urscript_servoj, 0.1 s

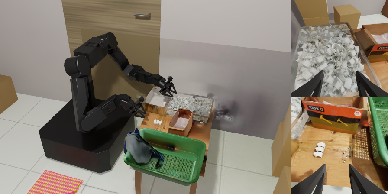R joints -19 27 57 -116 -15 -53 58, 410 -113 120, 79 11 -61, 14 -99 0, 41. L joints 23 -24 -32 97 27 20 -43, 540 162 142, 86 -19 -47, -21 -98 0, 56. Camera 911 -1466 1249, -28 78 -56, 94 34 0
servoj([-0.3364, 0.4693, 0.9922, -2.0243, -0.2625, -0.9251, 1.0043]) # right
rq_move(149) # right
servoj([0.3930, -0.4112, -0.5536, 1.6973, 0.4669, 0.3496, -0.7509]) # left
rq_move(112) # left

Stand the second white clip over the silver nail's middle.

servoj([-0.3321, 0.4802, 0.9903, -2.0306, -0.2677, -0.9228, 1.0054]) # right
rq_move(148) # right
rq_move(111) # left
